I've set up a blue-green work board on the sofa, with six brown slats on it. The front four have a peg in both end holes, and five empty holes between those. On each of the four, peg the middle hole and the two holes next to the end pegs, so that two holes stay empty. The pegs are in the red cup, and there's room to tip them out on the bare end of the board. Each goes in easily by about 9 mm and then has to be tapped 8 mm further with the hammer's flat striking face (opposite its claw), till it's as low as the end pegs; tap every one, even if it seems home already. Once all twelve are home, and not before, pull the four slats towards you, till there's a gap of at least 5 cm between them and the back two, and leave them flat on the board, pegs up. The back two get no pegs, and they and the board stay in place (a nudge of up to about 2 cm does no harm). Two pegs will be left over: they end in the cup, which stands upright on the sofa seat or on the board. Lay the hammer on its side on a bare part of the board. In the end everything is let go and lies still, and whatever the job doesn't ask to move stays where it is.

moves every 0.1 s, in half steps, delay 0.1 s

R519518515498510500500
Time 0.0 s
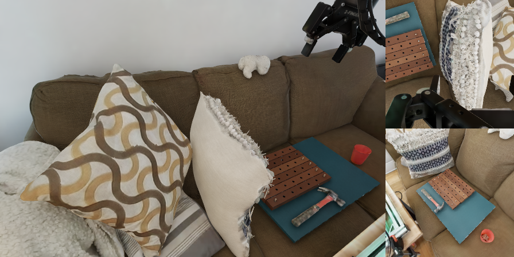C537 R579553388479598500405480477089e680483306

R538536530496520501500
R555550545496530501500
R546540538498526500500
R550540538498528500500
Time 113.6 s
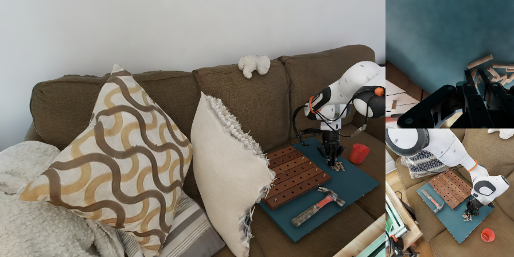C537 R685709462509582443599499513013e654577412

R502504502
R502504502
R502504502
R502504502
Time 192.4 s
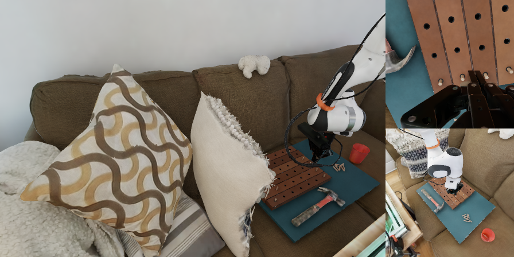C537 R649689448499600493472506596004e652524404

R464492436490494532496
R471496440491494528496
R470498436489496530496
R464500429488496533496
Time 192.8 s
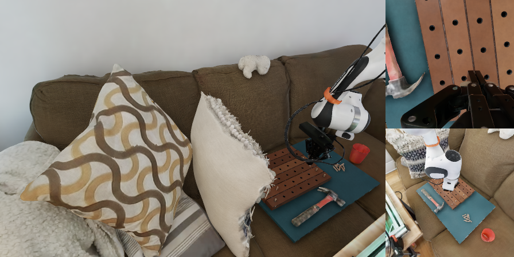C537 R641688442482598489468505595004e666522406

R469504434489496528496
R464510429485496531496
R455518423484496535496
R461520430485496529496
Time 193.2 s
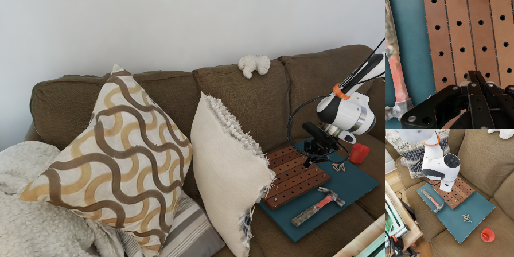C537 R633685435466593484464503593004e679523406

R456524427484498534496
R449524422482496536496
R454522429483498532496
R450522426482498534496
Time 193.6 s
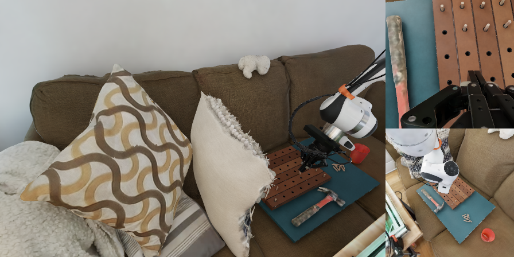C537 R625685427452585478461502592004e691529406

R443522421481496538496
R450522430483498532496
R451532434484498534496
R452538438484498534496
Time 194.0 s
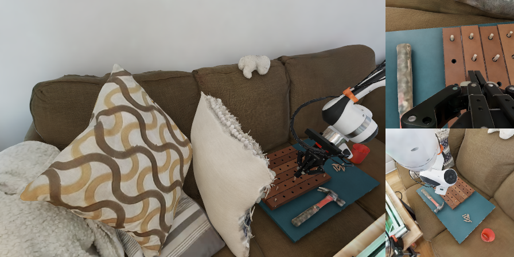C537 R617685418438573471458500591004e700538405

R460538447485498529496
R467548455487500527496
R472552460488498523496
R477554464488498521496e510582508
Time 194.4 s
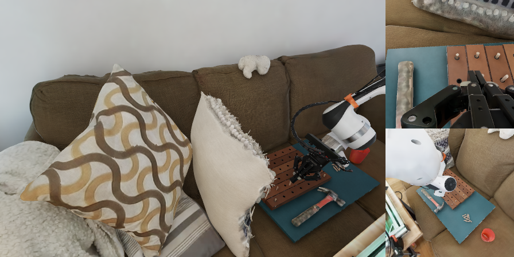C537 R612687415431565468457499590004e705545405

R484552466489498516496
R492552469490498510496
R500552467491500506496
R504544469492500501496
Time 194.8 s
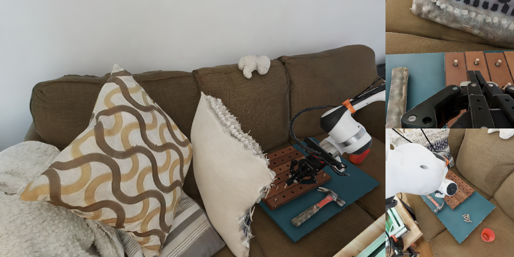C537 R609691415426559467457497590004e707552406

R506542466492500501496
R508540466492498499496
R510540466492498499496
R510540464492498499496
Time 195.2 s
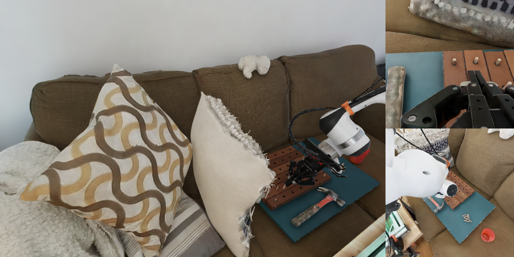C537 R609692415426559467457497590004e707554406

R510538464492498499496
R509538462492498499496
R509538462491498498496
R509536462491498498496
